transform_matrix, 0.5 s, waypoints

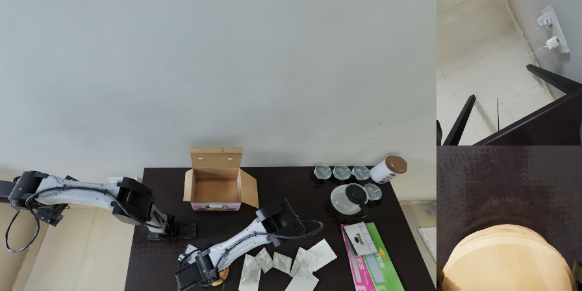R -136 77 51, 2 3 -100, 90 -45 1, 91. L 65 543 254, 21 20 -96, 89 -45 10, 98. Camera -162 47 1001, 50 -2 -86, -3 -100 1
right matrix: 0.445 0.895 0.023 -0.136 0.895 -0.445 0.033 0.077 0.040 0.006 -0.999 0.051; gripper: 0.091
left matrix: 0.415 0.886 0.208 0.065 0.868 -0.454 0.200 0.543 0.271 0.097 -0.958 0.254; gripper: 0.098

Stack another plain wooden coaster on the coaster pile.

right matrix: 0.425 0.905 0.004 -0.138 0.905 -0.425 -0.009 0.068 -0.006 0.008 -1.000 0.050; gripper: 0.086
left matrix: 0.416 0.886 0.208 0.065 0.869 -0.454 0.197 0.542 0.268 0.099 -0.958 0.255
